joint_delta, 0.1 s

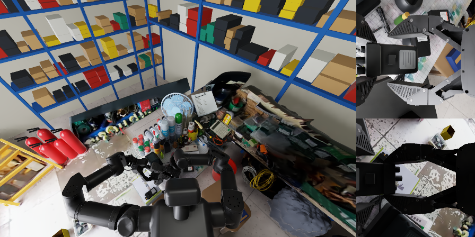R joints -71 -18 78 -113 -106 63 -40, 305 157 128, 14 50 -86, 96 -26 0, 79. L joints 58 103 42 -119 36 9 -58, 318 198 125, -14 -54 -83, -97 26 0, 56. Camera -104 25 1255, 66 -4 -75, -6 -100 0

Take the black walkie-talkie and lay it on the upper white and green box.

R492492496491477504486501 L500500500500500500500459
